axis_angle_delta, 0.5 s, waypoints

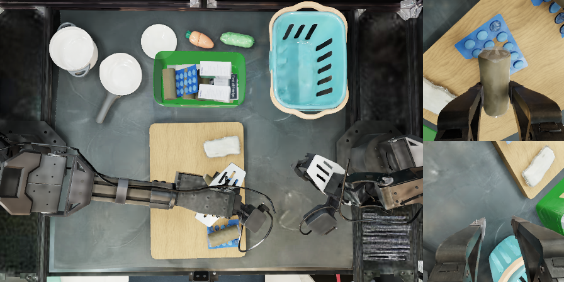R -26 -228 147, 11 42 -90, 52 75 41, 31. L -75 -34 67, -1 4 -100, -82 57 3, 26. Camera 16 -9 868, 4 -2 -100, 0 -100 2

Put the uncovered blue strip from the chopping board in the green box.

right position: -0.4 1.2 -0.3; rotation: 0.03 -0.24 0.97 1.8; gripper: 3.0
left position: 4.2 3.3 2.9; rotation: 0.05 0.14 -0.99 12.8; gripper: 1.5
